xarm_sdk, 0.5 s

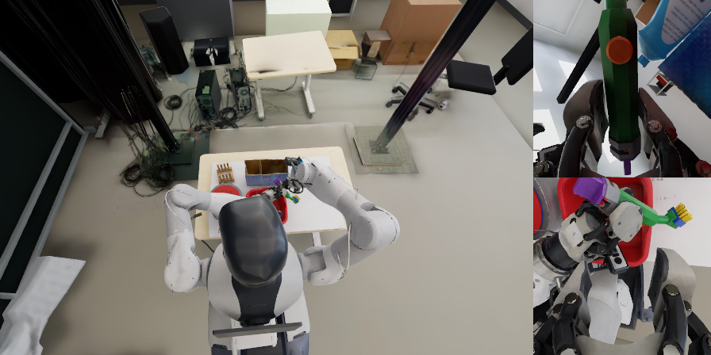R 378 -170 289, 26 28 -93, 1 -96 -28, 58. L 425 -159 189, 52 -83 -21, 59 53 -61, 28. Camera -118 -34 1294, 48 -3 -87, -7 -100 0
right.set_servo_cartesian([377.9, -170.4, 289.3, -162.9, -14.5, -3.6])
right.set_gripper_position(390)
left.set_servo_cartesian([425.3, -158.6, 188.6, -108.5, 49.6, -162.0])
left.set_gripper_position(190)

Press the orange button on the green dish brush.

right.set_servo_cartesian([367.8, -128.7, 270.6, -157.3, -28.4, 26.4])
left.set_servo_cartesian([426.3, -88.6, 229.0, -114.3, 14.7, -161.6])
left.set_gripper_position(0)
